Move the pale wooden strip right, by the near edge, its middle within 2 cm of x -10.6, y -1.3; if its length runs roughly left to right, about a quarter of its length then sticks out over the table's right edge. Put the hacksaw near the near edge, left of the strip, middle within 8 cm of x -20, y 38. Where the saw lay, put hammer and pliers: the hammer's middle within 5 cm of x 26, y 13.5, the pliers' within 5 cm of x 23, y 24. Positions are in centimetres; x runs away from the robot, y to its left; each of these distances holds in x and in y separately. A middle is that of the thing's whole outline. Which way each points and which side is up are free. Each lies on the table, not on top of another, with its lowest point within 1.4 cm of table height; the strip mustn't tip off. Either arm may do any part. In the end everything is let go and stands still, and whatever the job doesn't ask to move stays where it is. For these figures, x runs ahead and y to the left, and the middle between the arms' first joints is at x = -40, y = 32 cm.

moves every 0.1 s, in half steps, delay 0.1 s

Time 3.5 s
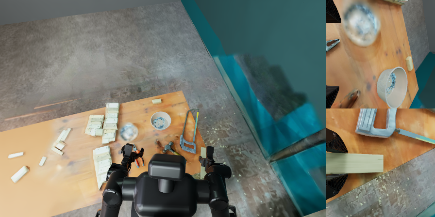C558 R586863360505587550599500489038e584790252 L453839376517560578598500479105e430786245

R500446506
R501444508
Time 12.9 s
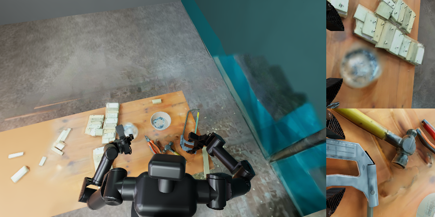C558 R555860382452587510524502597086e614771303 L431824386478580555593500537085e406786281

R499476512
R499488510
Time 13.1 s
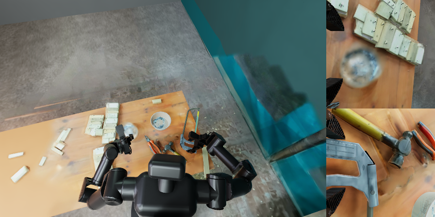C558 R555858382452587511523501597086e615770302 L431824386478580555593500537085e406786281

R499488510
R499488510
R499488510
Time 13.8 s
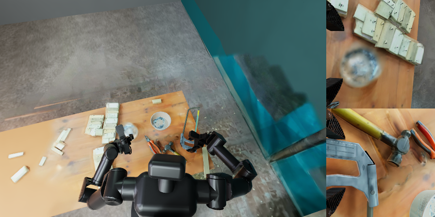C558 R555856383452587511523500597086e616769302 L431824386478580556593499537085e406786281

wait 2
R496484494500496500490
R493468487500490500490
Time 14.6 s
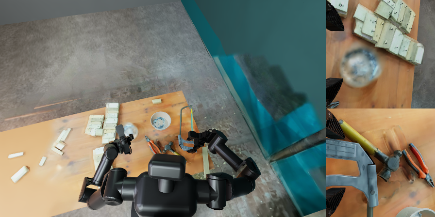C558 R551845377450586501502501600086e619765303 L431824386478580556593499537085e406786281

R467472435500444498490
R465478437500444500490
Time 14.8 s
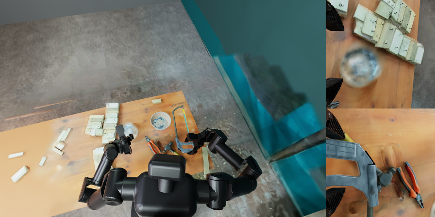C558 R548841370451587491483500598086e620763304 L431824386478580556593499537085e406786281

R467486437500444500490
R463490437500444500490
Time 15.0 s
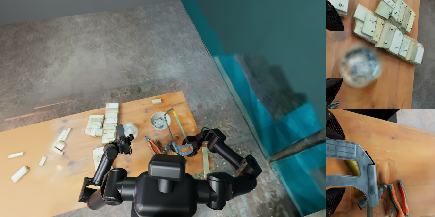C558 R545838364454587482463500593086e620762306 L431824386478580556593499537085e406786281

R463496437500444500490
R463500437500444502490
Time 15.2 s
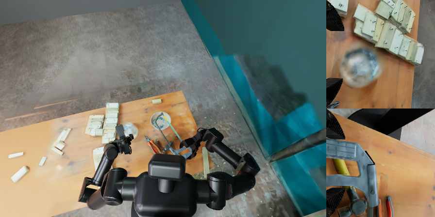C558 R542837358459587473445500583086e618763308 L431824386478580556593499537085e406786281

R463504437498444502490
R463506437498442500490
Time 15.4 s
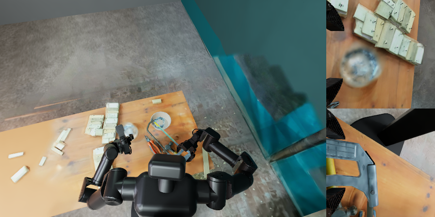C558 R538837351465587465429500570086e616764310 L431824386478580556593499537085e406786281

R461512437500442500490
R461516437500444500490
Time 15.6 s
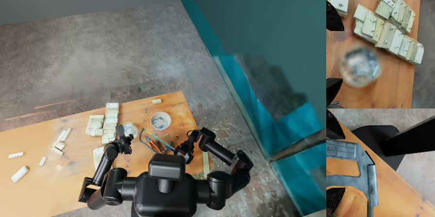C558 R535838345473587458416500554086e612767313 L431824386478580556593499537085e406786281

R465534437498444500490
R465546437498446500490e446512546
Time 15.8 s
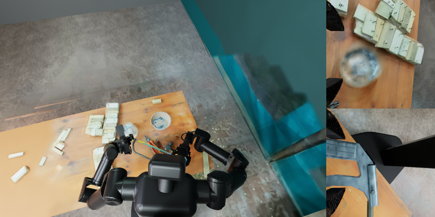C558 R532839339482587454407500535086e607769317 L431824386478580556593499537085e406786281

R472578450498460500490e447512540
R485602465498470498490
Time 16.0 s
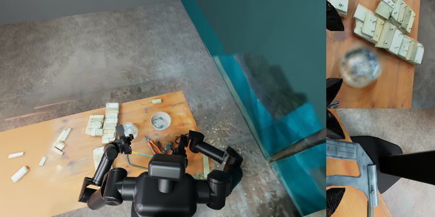C558 R528845333490587452402499519086e602771320 L431824386478580556593499537085e406786281

R496600478496486496490
R495582484
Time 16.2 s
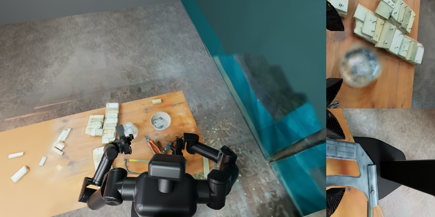C558 R527855331495587451400500510086e597773323 L431824386478580556593499537085e406786281

R499556490
R501540490
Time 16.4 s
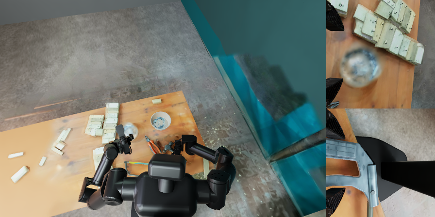C558 R527862331496587451400500509086e593775323 L431824386478580556593499537085e406786281

R499522492498500500520
R499512490498500500520
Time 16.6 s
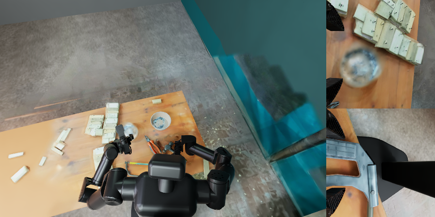C558 R527865331496587451400500509086e592775323 L431824386478580556593499537085e406786281

R497506492498500500518
R499506492498500500510
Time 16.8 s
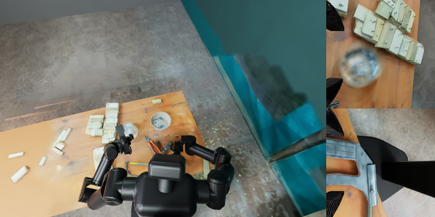C558 R527865331495587451400500509099e591776323 L431824386478580556593499537085e406786281

R501506492
R501506492
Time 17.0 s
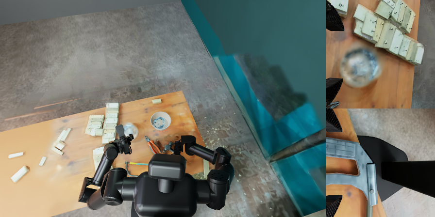C558 R526865331495587451400500509105e591776323 L431824386478580556593499537085e406786281

R501506492
R500504494
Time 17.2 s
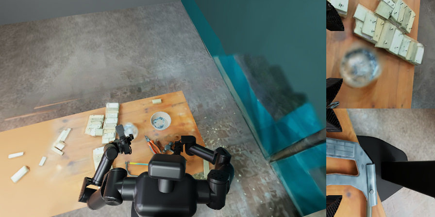C558 R527865330495587450400500509105e591776323 L431824386478580556593499537085e406786281

hold
hold
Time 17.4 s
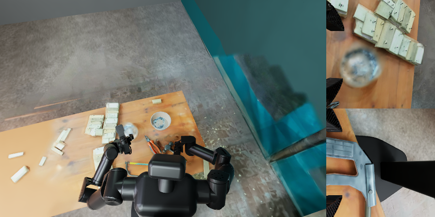C558 R526865330495587450400500509105e591776323 L431824386478580556593499537085e406786281

hold
R500484500
R500466500
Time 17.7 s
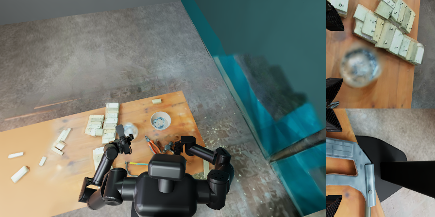C558 R526865330495586450400500509105e592776323 L431824386478580556593499537085e406786281

R493436509500510500500
R488416523498520500500
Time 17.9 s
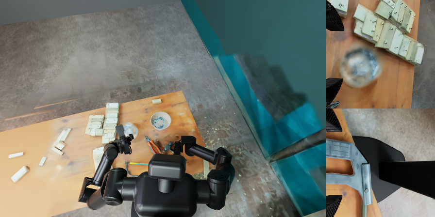C558 R526861329495586449401500510105e593775323 L431824386478580556593499537085e406786281

R475430540498540502495
R466452549496558504495
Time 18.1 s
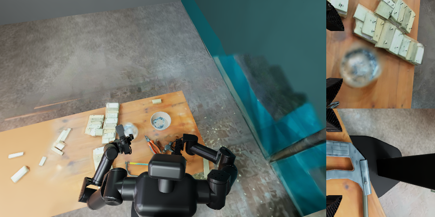C558 R524853331490585449402501520105e597773322 L431824386478580556593499537085e406786281

R464470549494564504492e531488484
R464480549492564505493e526494482
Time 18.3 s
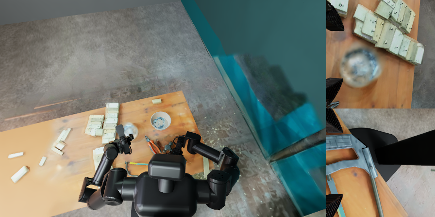C558 R520849336478584451409500541102e600772320 L431824386478580556593499537085e406786281

R466486549494562505491
R466492549494564505494
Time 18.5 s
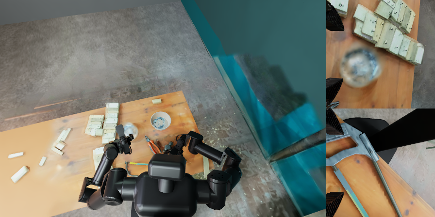C558 R516848342465582455421500561097e602772319 L431824386478580556593499537085e406786281

R462494545493564507492
R464494545495564508494
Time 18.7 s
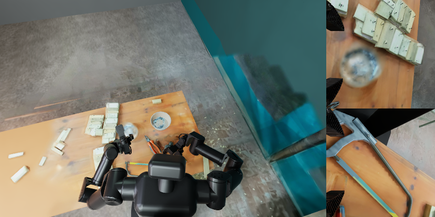C558 R512847347454580463437500578093e604773316 L431824386478580556593499537085e406786281

R464494545495562508500
R464496545497562510500
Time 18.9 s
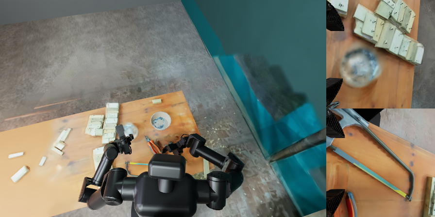C558 R508847352444579474457500590089e605775312 L431824386478580556593499537085e406786281

R462498547497564510500
R460498543497562510500
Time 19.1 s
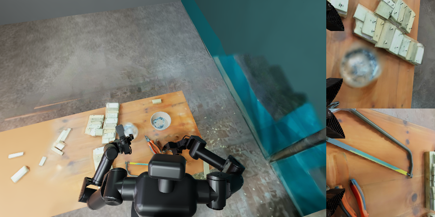C558 R505847358437577487480500598089e605777308 L431824386478580556593499537085e406786281

R458498543499562512500
R458498543501564512500
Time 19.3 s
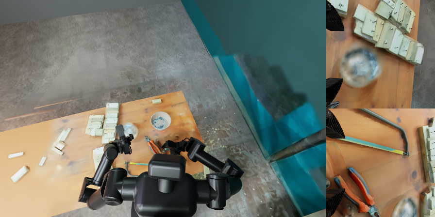C558 R501847363433575502502499600088e602781304 L431824386478580556593499537085e406786281

R458502543501564510500
R457504541501562512500
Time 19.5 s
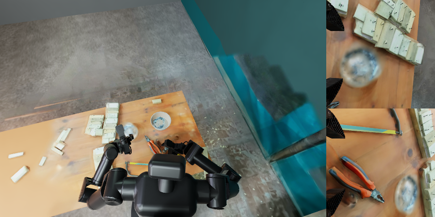C558 R498848368434572519526499597088e598786298 L431824386478580556593499537085e406786281

R459508541503562512500
R463514541503564510500
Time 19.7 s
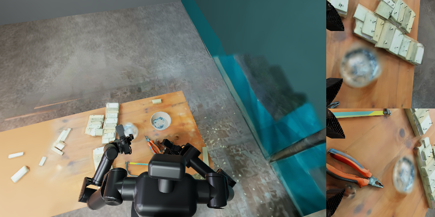C558 R493848373437569535547498588088e589791292 L431824386478580556593499537085e406786281

R465520535501556508500
R469526530501550508500
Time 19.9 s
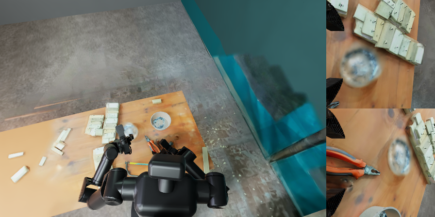C558 R490850378444567550565498576088e579796285 L431824386478580556593499537085e406786281

R480526524502536506500
R485524513500524504500
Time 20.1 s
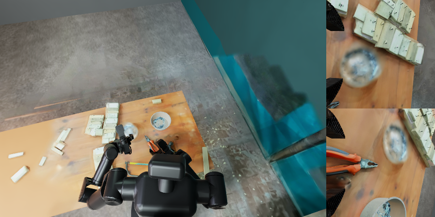C558 R487852381451565559577499564088e570798281 L431824386478580556593499537085e406786281

R499514510500512500500e492500503
R498504502e507500509
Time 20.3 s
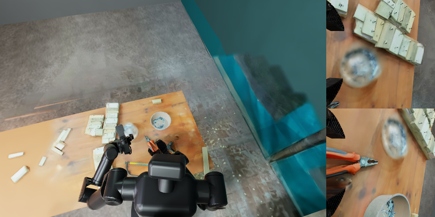C558 R486854382455565562581500559088e566798279 L431824386478580556593499537085e406786281

R504498506
R502496506
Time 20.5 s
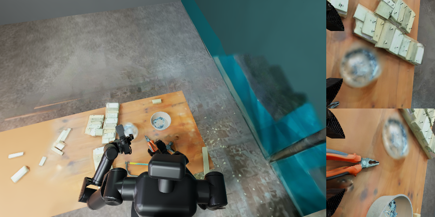C558 R486855382456565562581500558088e566798280 L431824386478580556593499537085e406786281

R502496504
R502496504
R502498504
hold
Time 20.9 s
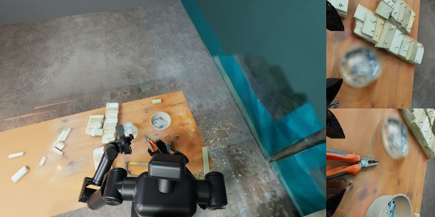C558 R486855382456565562581500558088e567798280 L431824386478580556593499537085e406786281

hold
hold
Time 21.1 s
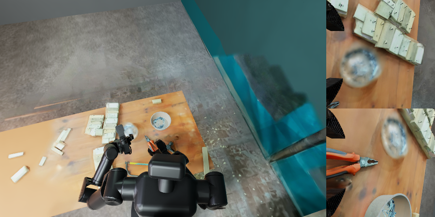C558 R486854382456565562581500558088e567798280 L431824386478580556593499537085e406786281

hold
R498508504
R496518506
R494526505
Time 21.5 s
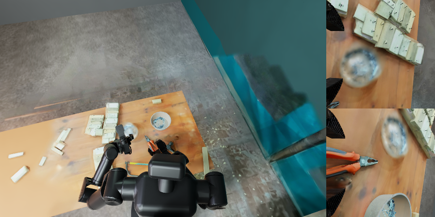C558 R486855383456564562581500558088e566798280 L431824386478580556593499537085e406786281

R490524505e514498527
R492522505e518496530
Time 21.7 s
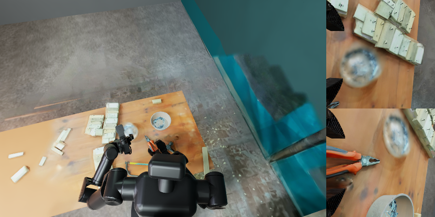C558 R485858384456564562582500558088e567798282 L431824386478580556593499537085e406786281

R497520508
R496518506
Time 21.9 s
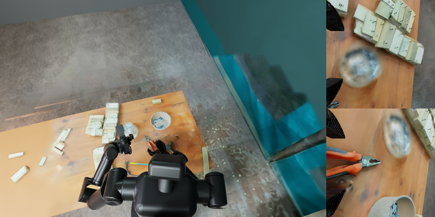C558 R485860384456564562581500558088e568798284 L431824386478580556593499537085e406786281

R494516504
R494510502500500502460e514496521
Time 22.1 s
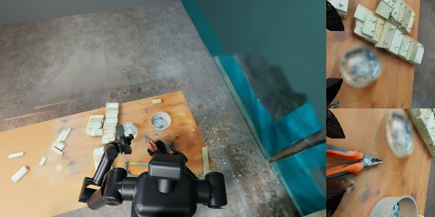C558 R485862385456565562581499558088e568798285 L431824386478580556593499537085e406786281

R496506500500500502460e520496522
R502504502500498498460
